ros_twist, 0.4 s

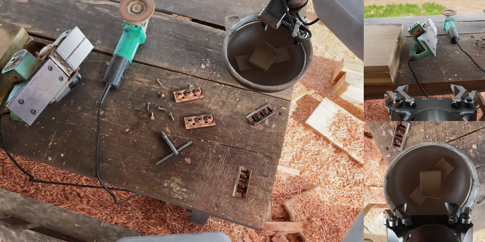R 642 -317 159, 20 -17 -97, 64 77 0, 81. L 300 442 145, 75 -31 -59, -40 -92 -1, 88. Camera 112 -33 861, 40 -2 -92, -6 -100 0

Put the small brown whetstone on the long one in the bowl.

finished: true
